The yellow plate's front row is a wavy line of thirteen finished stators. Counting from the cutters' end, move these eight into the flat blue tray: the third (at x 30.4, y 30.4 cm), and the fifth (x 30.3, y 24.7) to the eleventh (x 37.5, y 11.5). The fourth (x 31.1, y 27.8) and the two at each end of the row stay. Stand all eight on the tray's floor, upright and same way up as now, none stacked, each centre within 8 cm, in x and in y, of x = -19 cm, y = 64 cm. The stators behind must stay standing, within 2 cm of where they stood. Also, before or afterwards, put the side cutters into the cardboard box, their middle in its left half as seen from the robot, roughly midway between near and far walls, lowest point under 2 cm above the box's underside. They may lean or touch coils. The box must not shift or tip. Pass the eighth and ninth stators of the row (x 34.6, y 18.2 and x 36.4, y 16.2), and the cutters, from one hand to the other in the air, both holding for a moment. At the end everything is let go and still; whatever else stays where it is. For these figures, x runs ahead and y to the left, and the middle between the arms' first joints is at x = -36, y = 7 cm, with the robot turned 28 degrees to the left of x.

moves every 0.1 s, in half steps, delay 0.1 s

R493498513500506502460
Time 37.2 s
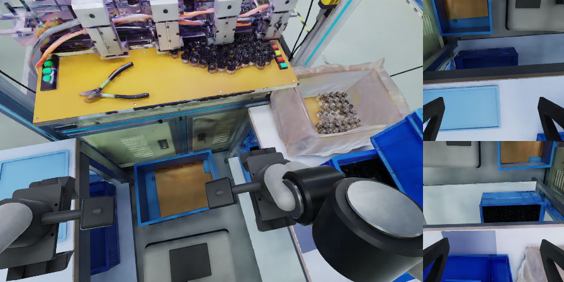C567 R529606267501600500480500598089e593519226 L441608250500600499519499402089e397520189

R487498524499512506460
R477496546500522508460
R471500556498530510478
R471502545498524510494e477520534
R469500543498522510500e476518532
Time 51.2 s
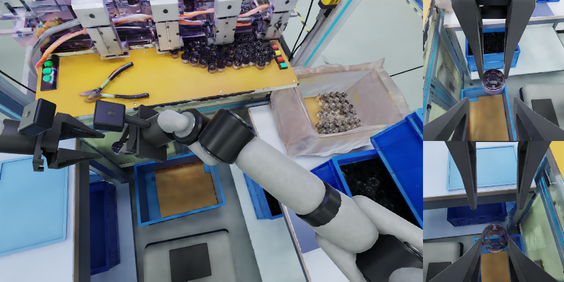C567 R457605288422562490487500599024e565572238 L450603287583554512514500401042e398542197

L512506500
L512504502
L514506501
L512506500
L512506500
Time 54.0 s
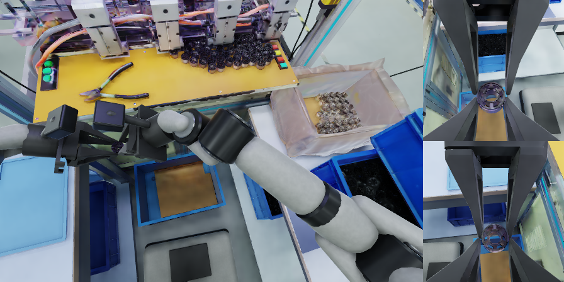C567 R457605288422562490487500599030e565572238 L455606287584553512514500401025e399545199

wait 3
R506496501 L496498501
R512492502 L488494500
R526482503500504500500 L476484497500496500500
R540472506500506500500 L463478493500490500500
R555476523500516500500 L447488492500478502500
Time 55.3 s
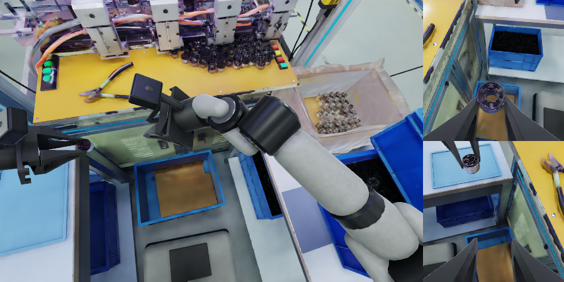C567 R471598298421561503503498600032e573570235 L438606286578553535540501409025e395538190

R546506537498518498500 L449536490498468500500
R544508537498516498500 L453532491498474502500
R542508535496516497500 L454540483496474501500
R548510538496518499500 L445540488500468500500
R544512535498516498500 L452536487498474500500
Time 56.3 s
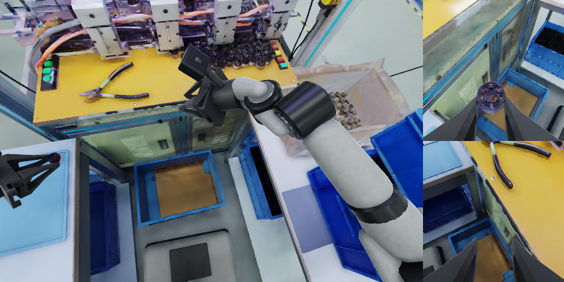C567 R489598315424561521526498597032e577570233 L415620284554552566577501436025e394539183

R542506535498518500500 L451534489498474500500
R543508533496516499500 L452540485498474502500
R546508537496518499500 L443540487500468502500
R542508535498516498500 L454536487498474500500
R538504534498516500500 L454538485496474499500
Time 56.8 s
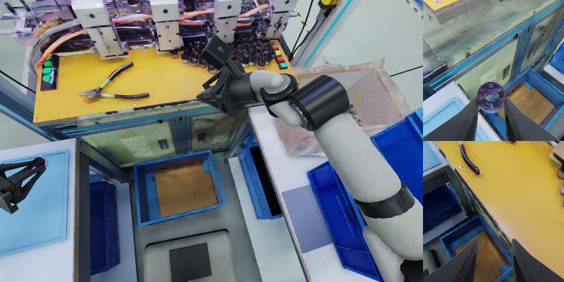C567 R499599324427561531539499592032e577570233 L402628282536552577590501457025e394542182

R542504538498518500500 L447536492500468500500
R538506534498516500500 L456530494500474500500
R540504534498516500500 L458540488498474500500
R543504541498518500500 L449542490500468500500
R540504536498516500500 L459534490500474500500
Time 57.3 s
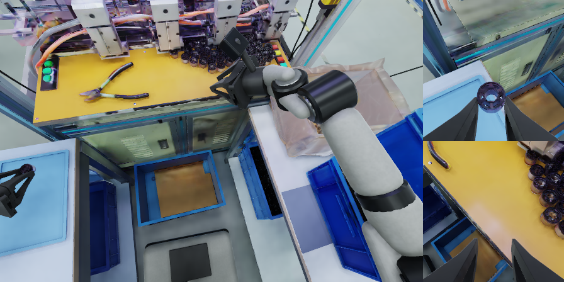C567 R508601332431561539549500587032e576571233 L390635280517553583598501480025e395547181

R538502536500516500500 L463540489498474498500
R541502542500520500500 L452546493500468498500
R538502538500518498500 L461538493500474500500
R528506536500516498500 L474546487498476500500
R523510539498516500500 L471546490498474500500
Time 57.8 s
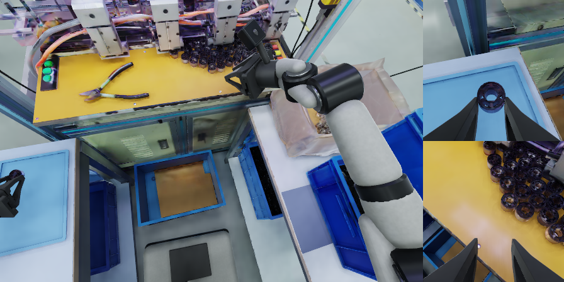C567 R516602341437561548561500579032e574571235 L379644278497552585600501503025e397555182

R527510540498518500500 L471546494500474498500
R516500523500512500500 L487532493498486498500
R501502516502508500500 L493526495498488498500
R497514516500508500500 L489524496500486500500
R495518515498508500500 L489528496500486500500
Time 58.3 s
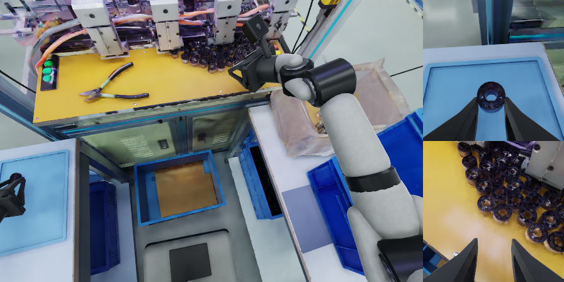C567 R519604347442561554568500573032e570571238 L373651278484552584598500518025e400562184

R493510513500508500500 L495528493498490500500
R493502513500506498500 L495522495498492500500
R494506509 L493516497498492500500
R499508508500504500500 L493516497498492500500
R499508508500506500500 L497518493498494500500
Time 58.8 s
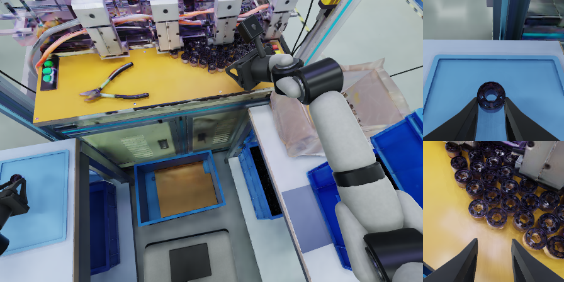C567 R518606350445562556571501570032e566572239 L371655277478552583596500526025e402566185

R499508508 L497518493498494500500
R499506506 L497516493498494500500
R501502504 L499512496
L501508496
L499506496
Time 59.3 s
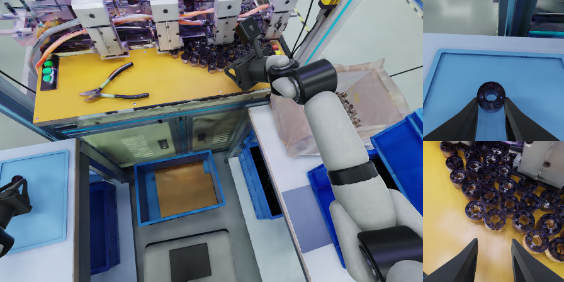C567 R517607351446562557573501569032e564572240 L370657277475552582595499530025e403568186

L499506496
L501506496
L503506496
L501504496
hold
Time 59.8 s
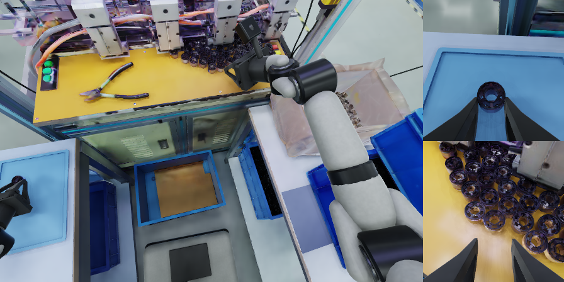C567 R517607352446562557573501568032e564572240 L370657277475552581595499530025e404568186

hold
hold
R493508507 L500510500
R487514514 L500516500
R483516513 L504518501
R486508512 L508514501
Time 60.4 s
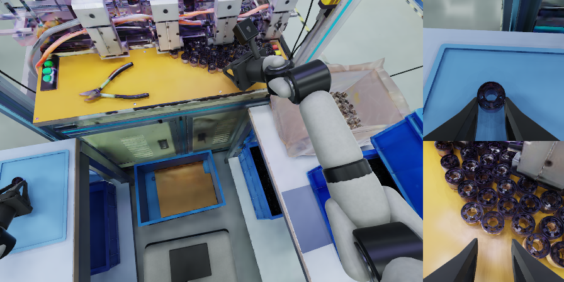C567 R516610353446562557573500568032e562571241 L369659276473553581595501531025e405569186

R488504510 L506510503
R490504508 L501506504
R491506506 L503506505
R491506506 L505506505
R491506506 L505506505
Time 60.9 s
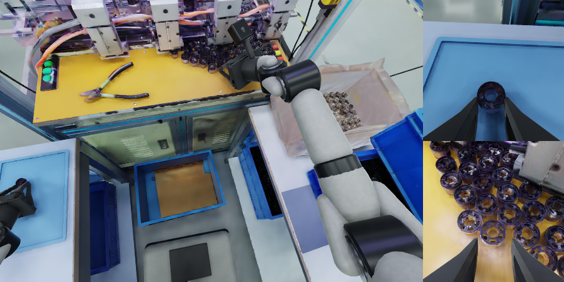C567 R514612355447562557573500568032e559571243 L369662276473553580595501531025e406572187

R491502504 L504504503
R494500501 L504502503
L504500503
L501498504
L501496504
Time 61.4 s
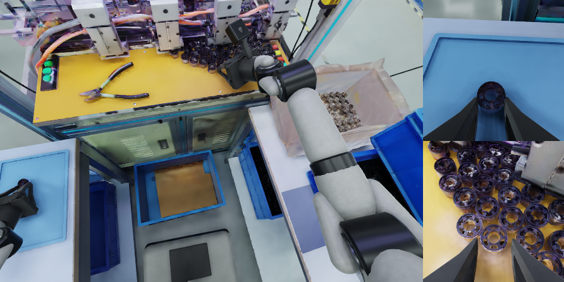C567 R513612356446562557573500568032e558570244 L370663276473553580595500531025e407573188

L501496504
L501498504
hold
hold
hold
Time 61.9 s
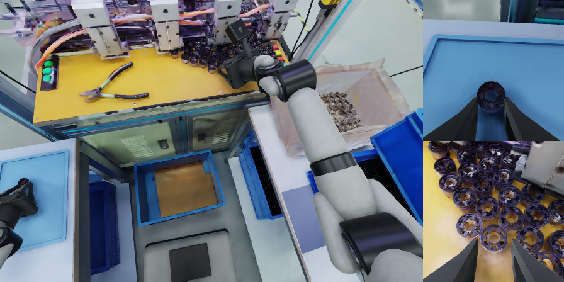C567 R513612356446562557573500568032e558570244 L370663276474553581595500531025e407573188

hold
R500500500500502500495 L500498500500500500523
R500500500500502500495 L500500500500500500523
R500502500500502500492 L500500500500500500516
R502500500500502500492
R504500501500502500492
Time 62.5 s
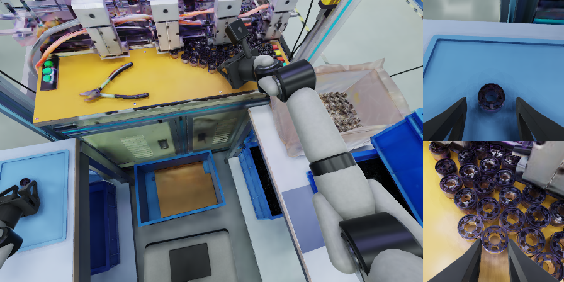C567 R512612356446562557573500568025e558570244 L370663276474553581595500531047e407573188

R502500500500500500495
R500498500500500500495
R502500500500500500506
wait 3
R500496498 L501494496500500500495
R500492498 L501488492500500500495
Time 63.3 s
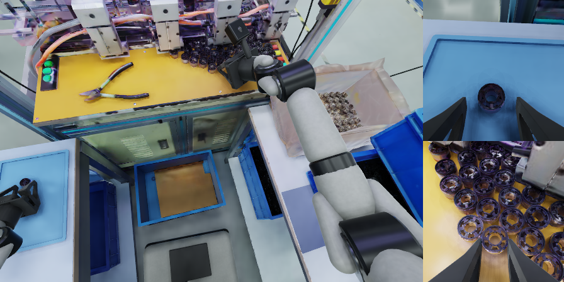C567 R512612356446562558573500568025e558570244 L370663277474553581595500530046e407572187

R501480496 L504472489500504502500
R507478495 L498464477498506502500
R509468487 L498448477498516502500
R508464479 L496436479500524502500
R493468460500492500500 L512432488500532502500
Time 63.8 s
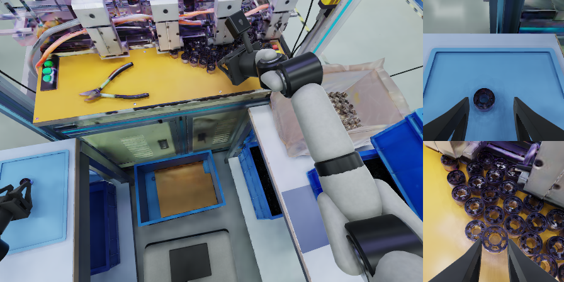C567 R511605354446561558573500569025e560570243 L373654274482553583598499521042e401564183

R484480444498486500500 L527434495500536502500
R492502458496490497500 L522458502500524502500
R482510458496486497500 L525460507500522502500
R467508449498480500500 L545460509500530502500
R474506456498484502500 L538468505500524500500
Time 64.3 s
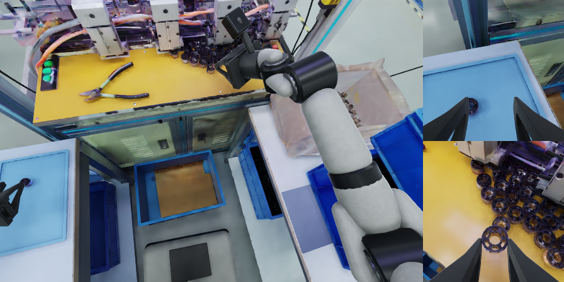C567 R508600345441561554566498575025e566572239 L380643274503553585600499497042e396552180

R475508459498484500500 L533466510500522502500
R471506452498482500500 L549464507498530502500
R471504458498484500500 L545470509500526500500
R474504456498484502500 L539466511500524500500
R469504449498480500500 L551466510498528500500
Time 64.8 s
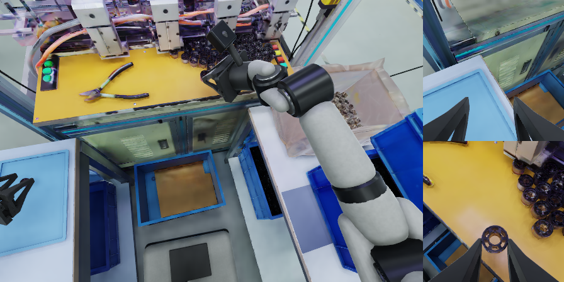C567 R501601336435561545556498583025e570573236 L391634276522552582597499475042e394545179

R470504456498482500500 L543468510500524502500
R469502458498482502500 L541464512502524502500
R469500451500480502500 L551466508498530502500
R473498458500484500500 L544470506498524500500
R470504454498482500500 L542466512500524500500
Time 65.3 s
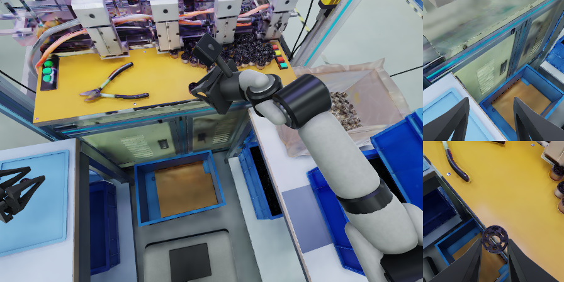C567 R493601325429562535544499590025e573572234 L403627278540553575588499453042e393540180

R469504451498480500500 L549466507500530502500
R471502458500482500500 L545468509500524500500
R471500458500482502500 L542464512502524500500
R469502451500480500500 L551466510500530502500
R472502456500484500500 L545468511500524502500
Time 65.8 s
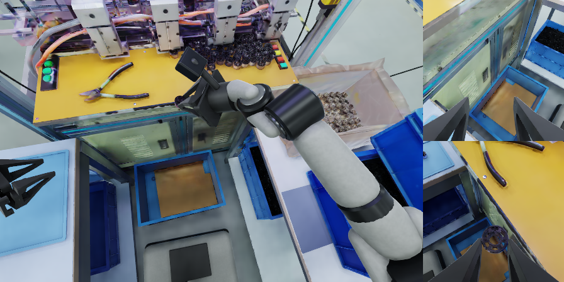C567 R486601315425562524530499595025e574572233 L414620280556553564575499434042e393537181

R471500458500484500500 L544462516502524500500
R471500452500480500500 L555462512500530500500
R473502458500482500500 L546468513500524500500
R471500458500482500500 L548462517502524500500
R470500454500480500500 L555464512500530500500
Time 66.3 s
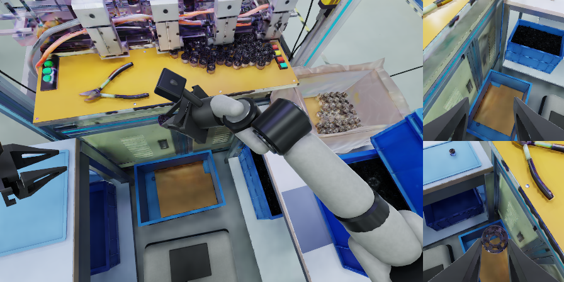C567 R479602304422562513517501599025e575572232 L425612282568553550559500419042e393536184

R473496460502482500500 L546466513502524498500
R471496462502482500500 L550464516502526498500
R466500455500480498500 L557468511500532500500
R469496461500482500500 L546472513502524500500
R461500472502482502500 L544478515502522500500
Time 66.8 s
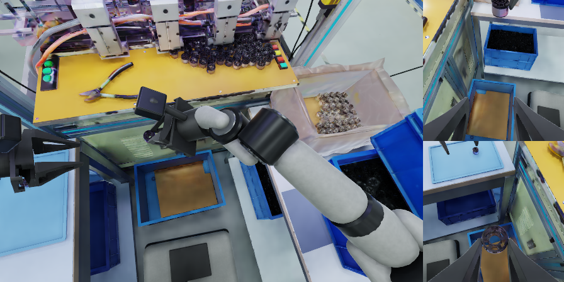C567 R472603293422563501502501600025e574571233 L439604284579552531537500407042e394537188

R451502478502480502500 L549488509498528502500
R455502477500482502500 L544488513500522500500
R468500488500490500500 L538496513502514498500
R476502497 L527512507500508500500
R476502497500496500500 L526518505500508500500
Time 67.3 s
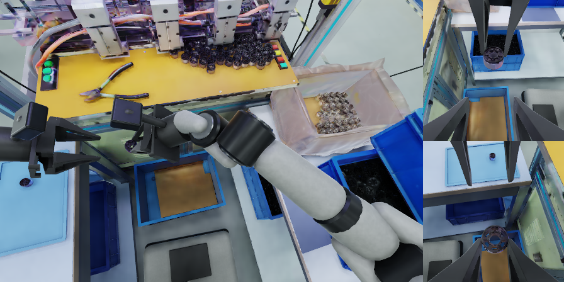C567 R463604289422562493491500600025e570571236 L448602286583553518521500402042e396541194

R479504494500494502500 L526514503500506500500
R484504497 L520514502498504500500
R486502497 L514512503498504500500
R485500495 L512512500
R487500495500496500500 L512510500500504500500
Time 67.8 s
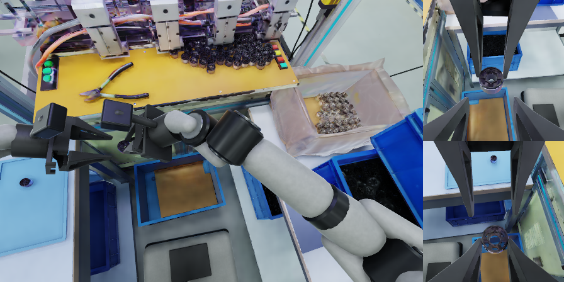C567 R459605288422562492489500599025e567572237 L453604287584553514516501401042e398545197

R488500498 L512510500
R490500498 L512508500
R491502496 L510508500498502500500
R494502497 L506508499
R496500497 L504506499
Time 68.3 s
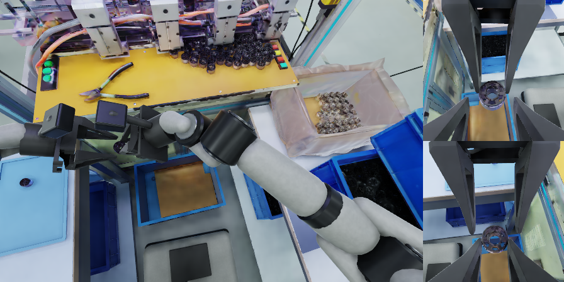C567 R457605288422562491489500599025e565572238 L455605288584553513514501401042e399546198

L503506496
L500506498
hold
hold
hold
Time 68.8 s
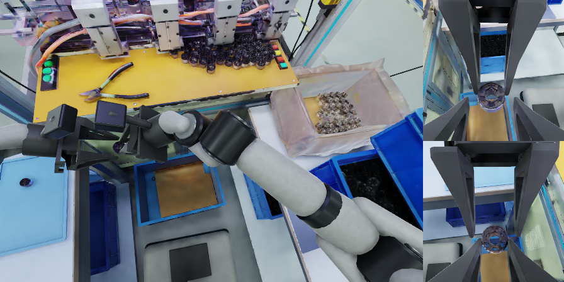C567 R457605288422562491488500599025e565572238 L455606288584553512514501401042e399546198

L500500500500500500495
L500500498500500500495
L500500500500500500492
L500500500500500500492
L500500500500500500492
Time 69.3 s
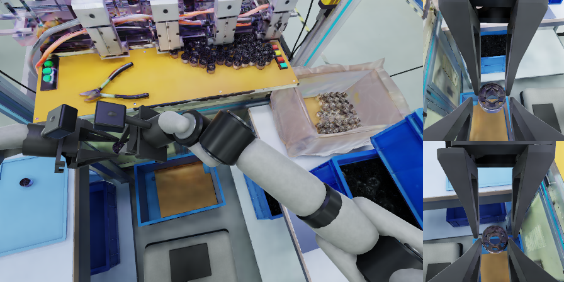C567 R457605288422562491488500599025e565572238 L455606288584553512514500401033e399546198

L500500500500500500492
L500500500500500500492
L500500500500500500492
L500500500500500500495
L500500500500500500495
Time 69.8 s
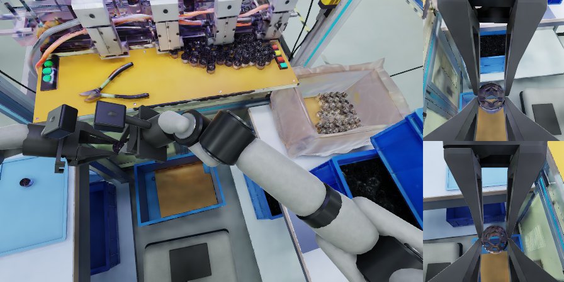C567 R457605288422562491488500599025e565572238 L455606288584553512514500401024e399546198

L500500500500500500506
hold
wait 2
R500500500500498500514
R500500500500498500513
R500500502500500500509
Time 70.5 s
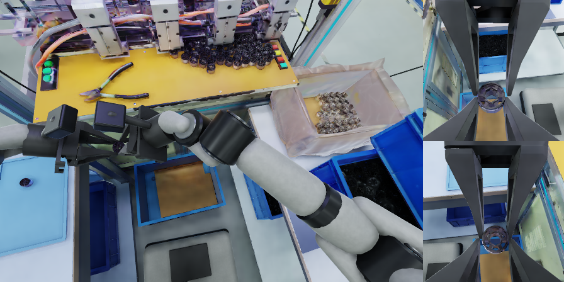C567 R457605288422562490487500599032e565572238 L455606288584553512514500401025e399546198

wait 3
R506498501 L494496499
R512492502 L488492498
R528482505500504500500 L476482497502496500500
R540474506500506500500 L462474497502490500500
R556478527500516498500 L447482498502478500500
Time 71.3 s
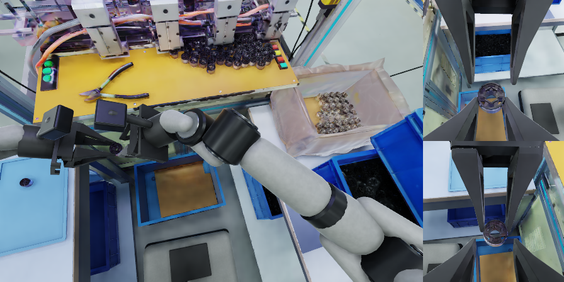C567 R459602288421561490487499599036e567571237 L453605286584553512515499401025e398545197

R564488539499524496500 L441496499502468500500
R564498549498528498500 L436520496502462502500
R560504550498524498500 L433540489500460500500
R539508532498516498500 L458532488498476500500
R538508534498516498500 L459532490498476500500
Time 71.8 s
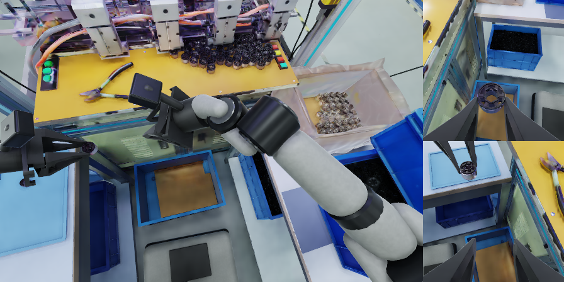C567 R471598298421561504504499600036e573570235 L439607286577553535541500409025e395540189

R545508541498520500500 L450534497502468500500
R543506539500518498500 L456528498502472500500
R543510539498518498500 L456540487498472500500
R547510544498520498500 L446540494500466498500
R543510539498518498500 L454532493500474500500
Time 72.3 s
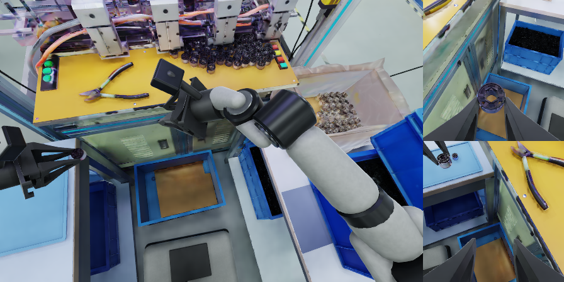C567 R479598306422561514517499599036e575571234 L429614285568552552560501420025e394540185

R542508538498516498500 L451538489498474500500
R547508544498520500500 L444538493502466500500
R543508541498518498500 L452534493500472500500
R538506536498516498500 L454540487498472500500
R543506541498520500500 L444536495502466500500
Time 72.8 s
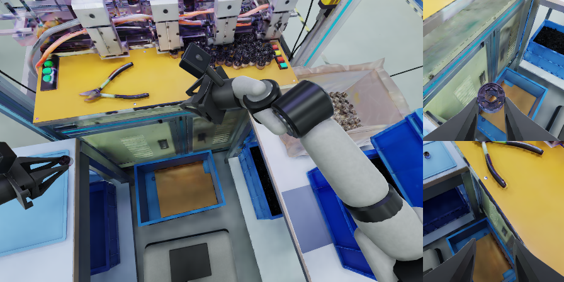C567 R489599316425561524530499595036e575571233 L418623283554553566577500436025e394542183

R538504538500518500500 L452532495500472502500
R538504538500518500500 L455536491500474500500
R541506540498518500500 L446538494500466500500
R538506536498516500500 L452534493500472500500
R539502540500518500500 L459536492500472500500
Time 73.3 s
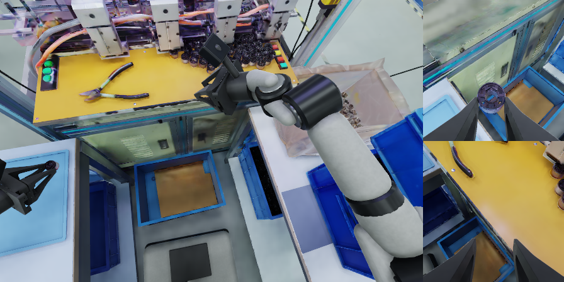C567 R498600326429561535543499590036e575572233 L406632281535553577591500458025e395546182

R540502544500520500500 L447536498502466498500
R538502538498518500500 L456530498502472500500
R538504538498518500500 L460536494502472500500
R540500548500520500500 L452542497502466500500
R537498542500518498500 L462534499502474498500
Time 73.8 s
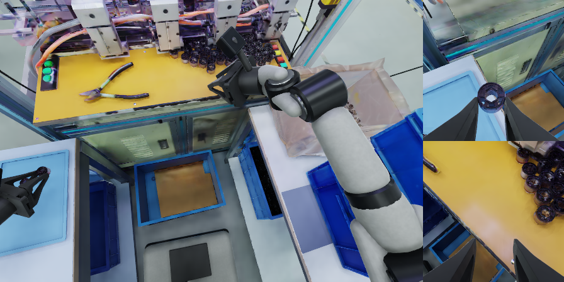C567 R507602335434562543555501583036e573573234 L395641280516553583598501481025e396552181

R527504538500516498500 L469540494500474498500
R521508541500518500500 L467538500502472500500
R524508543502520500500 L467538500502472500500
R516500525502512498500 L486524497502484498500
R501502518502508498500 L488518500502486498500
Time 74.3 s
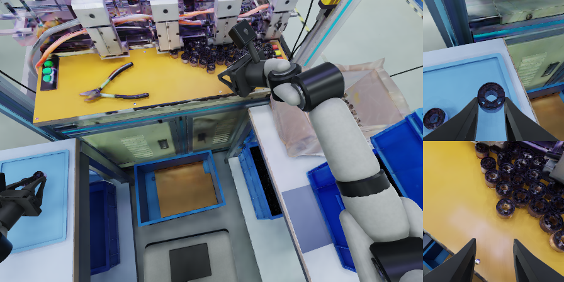C567 R512604343441562551566501575036e569573237 L388651279499553585600500501024e400561182

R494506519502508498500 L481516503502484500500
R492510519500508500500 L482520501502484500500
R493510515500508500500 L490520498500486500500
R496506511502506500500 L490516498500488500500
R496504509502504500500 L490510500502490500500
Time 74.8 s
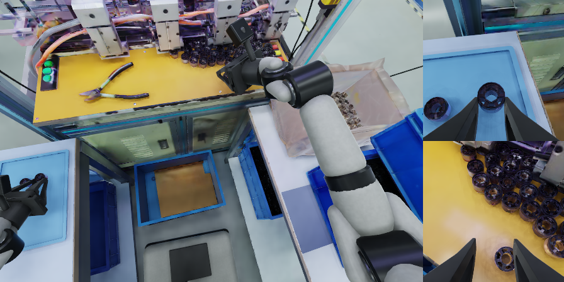C567 R512606347444562555571501571036e565574238 L385656279490553584599500511024e402566183

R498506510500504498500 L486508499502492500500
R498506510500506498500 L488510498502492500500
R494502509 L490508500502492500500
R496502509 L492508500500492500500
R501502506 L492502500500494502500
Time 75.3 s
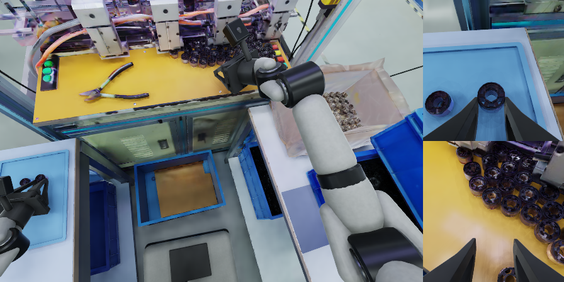C567 R510607349446562556573501569036e562574239 L384658279486553584599500516024e404569184

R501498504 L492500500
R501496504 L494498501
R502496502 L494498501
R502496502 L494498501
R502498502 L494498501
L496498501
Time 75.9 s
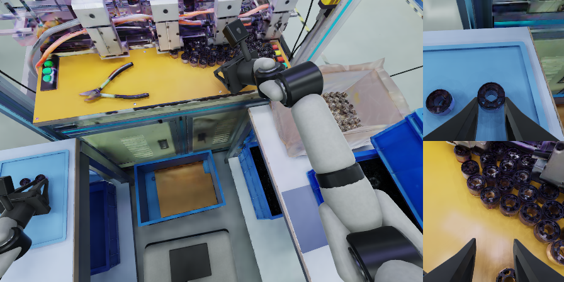C567 R510608349446562557573501568036e562574240 L383659279485553583598500518024e404569184

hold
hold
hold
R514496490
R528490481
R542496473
